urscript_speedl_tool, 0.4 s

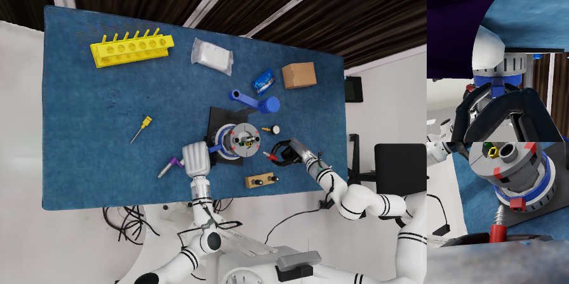R 612 847 12, -72 68 -15, 29 49 83, 19, tips -10 99 115, -28 116 144, -26 72 85, -38 80 64, -56 81 57. L 417 910 42, 91 26 33, -34 -2 94, 17, tips 22 98 108, 47 119 135, 41 79 83, 54 82 67, 68 86 54. Camera 967, 42 91 6, 91 -42 0

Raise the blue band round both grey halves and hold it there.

speedl(in_tool([0.000, 0.000, 0.000, 0.00, 0.00, 0.00]), a=5) # right
rq_move(255) # right
set_thumb([0.000, 0.000, 0.000]) # right
set_index([0.000, 0.000, 0.000]) # right
set_middle([0.000, 0.000, 0.000]) # right
set_ring([0.000, 0.000, 0.000]) # right
set_little([0.000, 0.000, 0.000]) # right
speedl(in_tool([-0.039, 0.001, -0.011, 0.00, 0.00, 0.00]), a=5) # left
rq_move(255) # left
set_thumb([0.000, 0.000, 0.000]) # left
set_index([0.000, 0.000, 0.000]) # left
set_middle([0.000, 0.000, 0.000]) # left
set_ring([0.000, 0.000, 0.000]) # left
set_little([0.000, 0.000, 0.000]) # left
